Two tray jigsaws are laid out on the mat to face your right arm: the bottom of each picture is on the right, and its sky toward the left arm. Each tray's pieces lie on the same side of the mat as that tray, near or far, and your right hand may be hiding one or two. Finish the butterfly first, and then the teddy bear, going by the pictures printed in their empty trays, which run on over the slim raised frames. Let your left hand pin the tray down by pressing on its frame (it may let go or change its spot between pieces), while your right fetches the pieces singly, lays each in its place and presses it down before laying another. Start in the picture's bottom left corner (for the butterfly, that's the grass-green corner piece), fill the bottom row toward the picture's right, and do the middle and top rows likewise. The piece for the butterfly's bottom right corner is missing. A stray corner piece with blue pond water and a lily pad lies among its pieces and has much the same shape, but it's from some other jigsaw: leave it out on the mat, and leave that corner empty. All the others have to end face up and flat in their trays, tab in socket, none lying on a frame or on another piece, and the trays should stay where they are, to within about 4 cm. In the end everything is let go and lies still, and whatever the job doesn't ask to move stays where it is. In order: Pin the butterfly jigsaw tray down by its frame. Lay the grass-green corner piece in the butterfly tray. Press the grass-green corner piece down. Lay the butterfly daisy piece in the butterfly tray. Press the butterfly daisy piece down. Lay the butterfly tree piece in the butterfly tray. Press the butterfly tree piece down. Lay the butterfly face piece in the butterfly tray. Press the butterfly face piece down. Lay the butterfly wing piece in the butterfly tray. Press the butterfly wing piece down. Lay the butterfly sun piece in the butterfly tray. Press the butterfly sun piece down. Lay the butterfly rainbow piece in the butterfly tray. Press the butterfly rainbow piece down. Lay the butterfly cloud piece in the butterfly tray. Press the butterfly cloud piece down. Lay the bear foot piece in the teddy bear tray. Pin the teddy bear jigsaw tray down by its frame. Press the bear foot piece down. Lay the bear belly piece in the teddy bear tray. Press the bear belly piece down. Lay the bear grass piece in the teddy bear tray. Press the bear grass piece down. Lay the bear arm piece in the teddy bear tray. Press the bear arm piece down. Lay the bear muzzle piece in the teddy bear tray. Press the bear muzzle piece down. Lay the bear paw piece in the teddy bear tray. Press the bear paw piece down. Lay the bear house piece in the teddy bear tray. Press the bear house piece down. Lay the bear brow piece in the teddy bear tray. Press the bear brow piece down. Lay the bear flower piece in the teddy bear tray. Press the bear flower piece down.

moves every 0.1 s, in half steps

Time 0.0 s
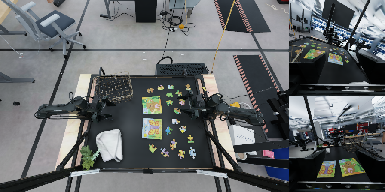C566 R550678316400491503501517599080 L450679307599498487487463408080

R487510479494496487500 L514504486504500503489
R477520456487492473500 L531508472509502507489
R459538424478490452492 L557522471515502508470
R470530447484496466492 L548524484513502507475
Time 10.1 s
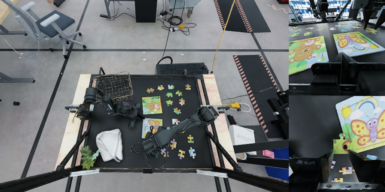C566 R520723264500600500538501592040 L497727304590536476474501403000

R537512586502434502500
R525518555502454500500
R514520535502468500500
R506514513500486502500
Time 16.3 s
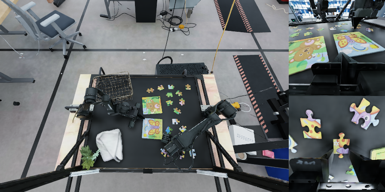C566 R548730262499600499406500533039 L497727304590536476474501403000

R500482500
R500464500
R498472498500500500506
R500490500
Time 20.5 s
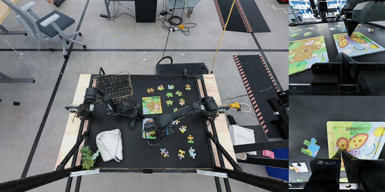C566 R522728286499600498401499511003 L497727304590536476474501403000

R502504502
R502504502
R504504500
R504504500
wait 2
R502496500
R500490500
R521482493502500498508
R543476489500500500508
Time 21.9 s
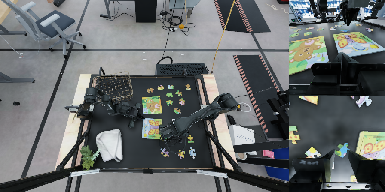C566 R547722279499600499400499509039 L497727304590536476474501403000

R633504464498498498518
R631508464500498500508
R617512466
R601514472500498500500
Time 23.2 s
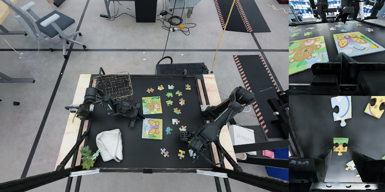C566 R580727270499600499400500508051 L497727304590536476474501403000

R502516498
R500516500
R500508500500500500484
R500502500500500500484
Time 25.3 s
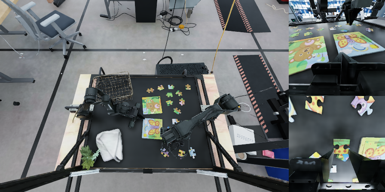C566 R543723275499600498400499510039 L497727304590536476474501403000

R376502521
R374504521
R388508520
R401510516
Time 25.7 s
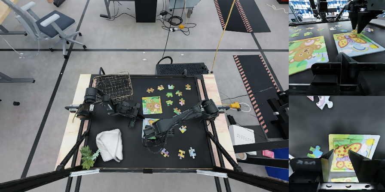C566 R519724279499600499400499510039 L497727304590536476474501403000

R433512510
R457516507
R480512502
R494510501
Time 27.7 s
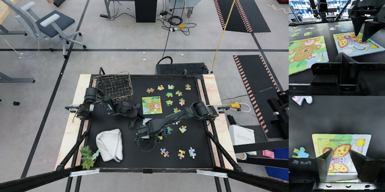C566 R511727280500600499401500511047 L497727304590536476474501403000

R499494492500500500475
R498496484500500500476
R498502480500500500470
R496508482500500502482
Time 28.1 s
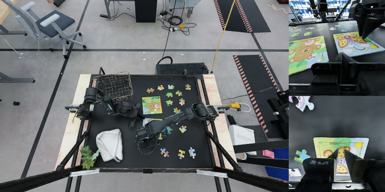C566 R511727277500600499401500511011 L497727304590536476474501403000

R499512492500500500491
R504514498
R502508502
hold
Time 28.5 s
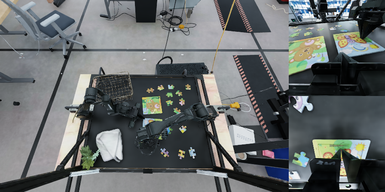C566 R511728276499600499401500511004 L497727304590536476474501403000

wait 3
R500496500
R500490498
R505478487500486502510
R513470474500472502510
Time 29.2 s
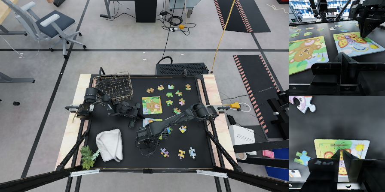C566 R512726275500600499400500506009 L498727304590536476474501403000

R530470446500448502529
R545476424502432502523
R554488413502424502530
R556496411502426500518
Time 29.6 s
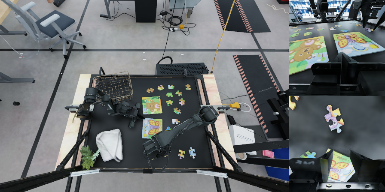C566 R521723260500600499408500460046 L498727304590536476474501403000

R549506422502434500511
R542512431500440502500
R525516457500458502500
R513518474500472502500
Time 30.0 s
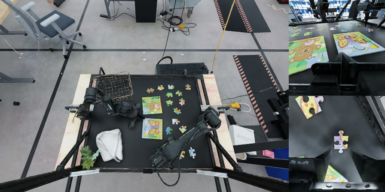C566 R528725249500600499429500430052 L498727304590536476474501403000

R505512489500486500500
R502504498
hold
R498496498
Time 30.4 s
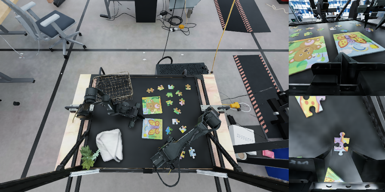C566 R528727248501600499432500427052 L498727304590536476474501403000

R500496498
hold
hold
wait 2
R500506498500504500500
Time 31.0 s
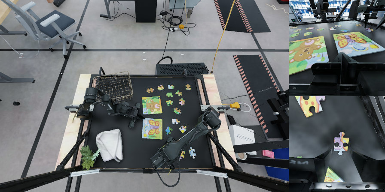C566 R528726248500600499431500427052 L498727304590536476474501403000

R500512496500506500500
R502518498
R500518500
R500512502500500500484
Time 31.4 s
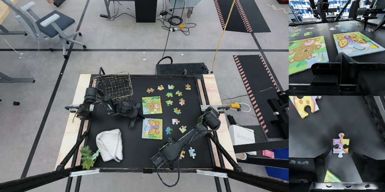C566 R528729248500600499430500429049 L498727304590536476474501403000

R502506502500500500484
R502502500500500500489
hold
R500484500
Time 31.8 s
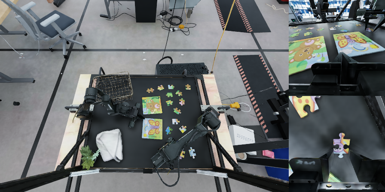C566 R528729248500600499430499429040 L498727304590536476474501403000

R500466500
R500472500500500500506
R500490502
hold
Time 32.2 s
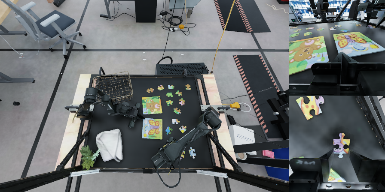C566 R528725248500600499430499429040 L498727304590536476474501403000

hold
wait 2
R490492519500490500500
R480484539502480500500
R461484575502462502500
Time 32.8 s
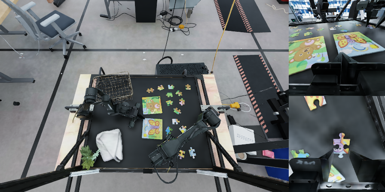C566 R526724251500600499434499425040 L498727304590536476474501403000

R446490603502450502500
R440498618504444502500
R441504616504444502500
R448510601504450502500
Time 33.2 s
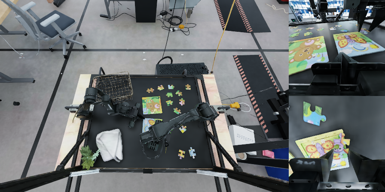C566 R513723275500600499470499405040 L498727304590536476474501403000

R452514590502454500500
R467518560502468500500
R480518539502478500500
R492514515500490500500
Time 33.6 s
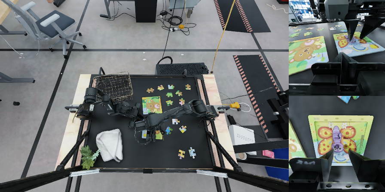C566 R508726287501600500490500401040 L498727304590536476474501403000

R497510504
R500506500
hold
hold
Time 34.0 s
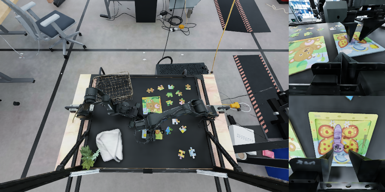C566 R507727287500600500491500400040 L498727304590536476474501403000

hold
hold
R500502498500504500500
hold
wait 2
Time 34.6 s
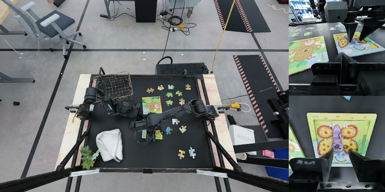C566 R507728287500600500489500401040 L498727304590536476474501403000

hold
hold
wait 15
R500500500500500500514
R500500500500500500507
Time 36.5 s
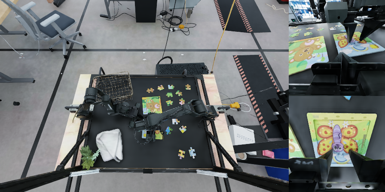C566 R507728287500600500489500401046 L498727304590536476474501403000

R500496500
R500490500
R508492499500500500475
R518496498500500500475
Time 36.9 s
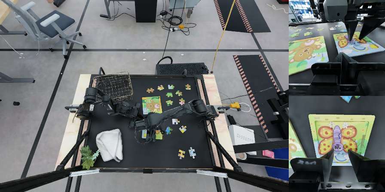C566 R509727287501600500489500401031 L498727304590536476474501403000

R518502500500500500469
R512508499500500500482
R508508499500500500492
R504508500
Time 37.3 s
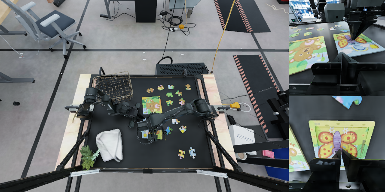C566 R511728287501600500489500401004 L498727304590536476474501403000

R498504502
R497500504
R500502502
R504506500
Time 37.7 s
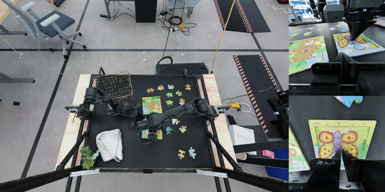C566 R511728287500600499489499401004 L498727304590536476474501403000

R504504498
R502504500
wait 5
R500496500
R500490498
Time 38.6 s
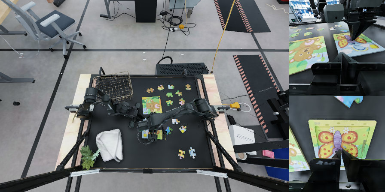C566 R511728287500600500489500401004 L498727304590536476474501403000

R515482488500518500506
R527472477498536500506
R557474453496564500518
R581480434496584498515
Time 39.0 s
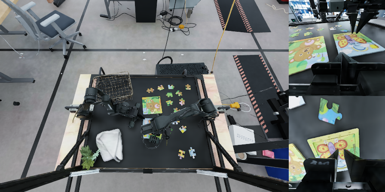C566 R519724280501600499459500409018 L498727304590536476474501403000

R594488424496594498523
R590490425496596500516
R590494427496596498523
R592498427496594498515
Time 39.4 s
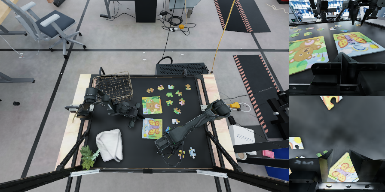C566 R536722267501600499415500447043 L498727304590536476474501403000

R592502427496594498509
R592504427496594498500
R581510434496586498500
R571514441498576498500
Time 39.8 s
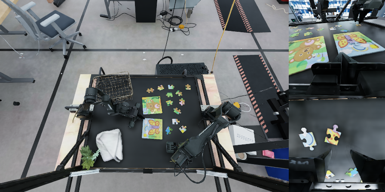C566 R555723253500600499400500509051 L498727304590536476474501403000

R548516460498554498500
R527516477498536500500
R509510493500516500500
R502502496
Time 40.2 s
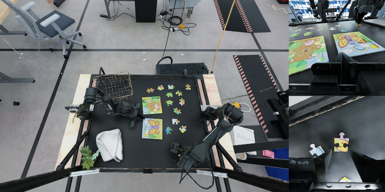C566 R562727247500600499407500536051 L498727304590536476474501403000

hold
hold
hold
R498506500
R496514500498504500500
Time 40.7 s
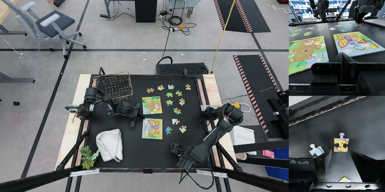C566 R562727247500600499407500536051 L498727304590536476474501403000

R496516500
R500516500
R502508500500500500484
R502504500500498500484
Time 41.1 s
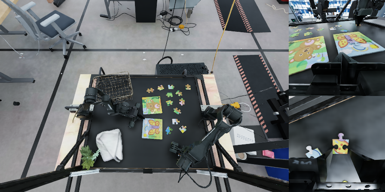C566 R561730247499600498407500537043 L498727304590536476474501403000

R500500500500500500490
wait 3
R500500500500500500506
hold
R500482500
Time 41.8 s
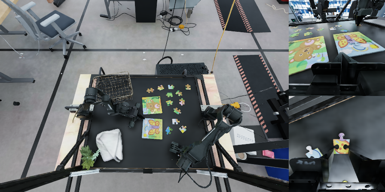C566 R561729247499600498407500537039 L498727304590536476474501403000

R500464500
R500472498
R500490500
hold
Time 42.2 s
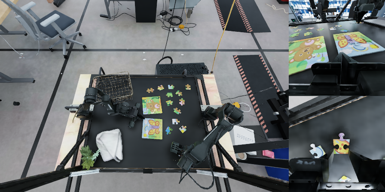C566 R561725247499600498407500537039 L498727304590536476474501403000

hold
hold
R484492518502496500500
R470484534500494502500
R441482565500492502500
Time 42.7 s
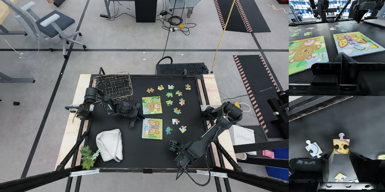C566 R557724252499600498406500535039 L498727304590536476474501403000

R420488588500490502500
R409492600502488502500
R411496597502486502500
R411500597502486500500
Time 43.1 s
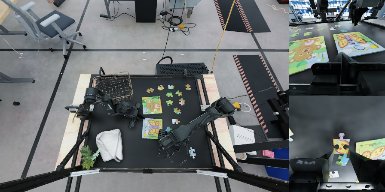C566 R542722268499600498404500528039 L498727304590536476474501403000

R411500601502486500500
R411502599502486502500
R413506599502488502500
R420510588502488500500
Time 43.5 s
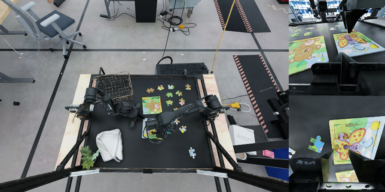C566 R522724290499600498402499518039 L498727304590536476474501403000

R431512579502490500500
R452514552500492500500
R470514534
R486512514
